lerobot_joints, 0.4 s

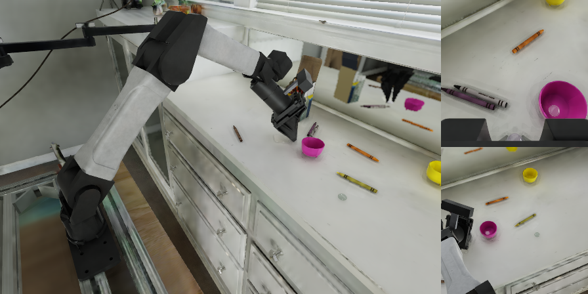R joints 6 137 111 -30 37 42, 564 -18 13, 51 -55 -66, -74 -68 0, 15. Camera 30 -409 400, 48 68 -56, 82 -58 0
{"j1.pos": 6.2, "j2.pos": 137.0, "j3.pos": 110.7, "j4.pos": -29.9, "j5.pos": 37.2, "j6.pos": 41.9, "grip.pos": 21}

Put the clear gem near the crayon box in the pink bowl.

{"j1.pos": 5.2, "j2.pos": 133.9, "j3.pos": 114.8, "j4.pos": -36.4, "j5.pos": 35.0, "j6.pos": 38.4, "grip.pos": 0}
